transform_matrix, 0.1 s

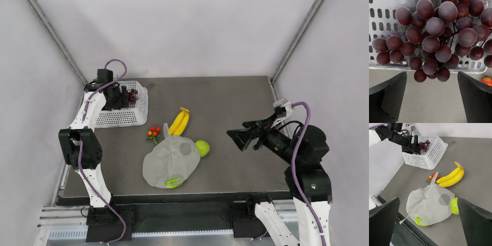R 204 -187 409, 77 63 -14, 52 -74 -43, 87. L 484 307 131, 48 4 -88, 12 -99 1, 76. Camera -90 -1 969, 49 -2 -87, -3 -100 1
right matrix: 0.372 0.525 0.766 0.204 -0.254 -0.736 0.628 -0.187 0.893 -0.428 -0.140 0.409; gripper: 0.087
left matrix: 0.872 0.116 0.475 0.484 0.108 -0.993 0.043 0.307 0.477 0.014 -0.879 0.131; gripper: 0.076

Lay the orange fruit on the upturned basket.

right matrix: 0.371 0.525 0.766 0.204 -0.254 -0.736 0.628 -0.187 0.893 -0.428 -0.140 0.410
left matrix: 0.855 0.113 0.507 0.482 0.106 -0.993 0.044 0.307 0.509 0.016 -0.861 0.149
